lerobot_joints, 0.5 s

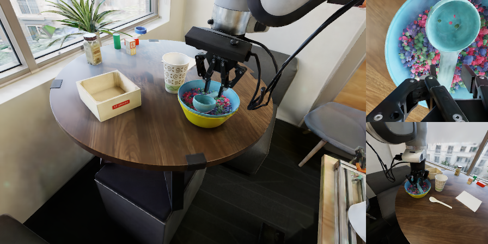R joints 0 2 5 -117 -1 120 94, 559 42 82, 0 0 -100, 100 0 0, 39. Camera 413 519 393, 32 -67 -67, -85 -51 10
{"j1.pos": -0.2, "j2.pos": 2.3, "j3.pos": 4.7, "j4.pos": -116.8, "j5.pos": -0.9, "j6.pos": 119.6, "j7.pos": 94.3, "grip.pos": 45}

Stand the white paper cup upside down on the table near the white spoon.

{"j1.pos": -0.3, "j2.pos": 2.7, "j3.pos": 4.6, "j4.pos": -116.1, "j5.pos": -1.0, "j6.pos": 119.4, "j7.pos": 94.0, "grip.pos": 45}
